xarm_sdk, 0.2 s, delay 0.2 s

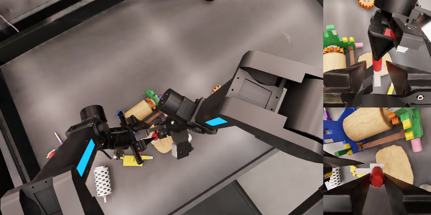R 352 -3 86, 16 48 -87, -27 -82 -50, 23. L 361 29 102, -30 -65 -70, -95 18 24, 39. Camera 298 22 767, 16 -11 -98, -58 -81 -1
right.set_servo_cartesian([352.0, -2.8, 86.4, -150.0, -0.1, -18.0])
right.set_gripper_position(232)
left.set_servo_cartesian([360.6, 28.6, 102.1, 161.2, -42.3, -87.7])
left.set_gripper_position(400)

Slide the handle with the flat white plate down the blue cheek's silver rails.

right.set_servo_cartesian([352.0, -2.8, 86.4, -150.0, 0.0, -18.0])
right.set_gripper_position(0)
left.set_servo_cartesian([357.4, 18.6, 92.1, 160.7, -42.3, -88.0])
left.set_gripper_position(396)
